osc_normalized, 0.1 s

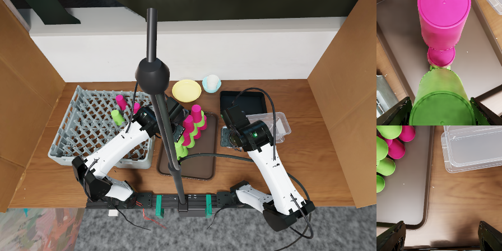R 182 -197 298, 44 -2 -90, -7 -100 -1, 60. L 235 27 259, 34 -26 -91, -57 -82 2, 47. Camera -180 -34 1010, 51 1 -86, 0 -100 -2

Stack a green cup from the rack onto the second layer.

[0.000, 0.000, 0.000, 0.000, 0.000, 0.000, -0.34, -0.001, 0.002, -0.004, 0.000, 0.000, 0.000, 0.20]
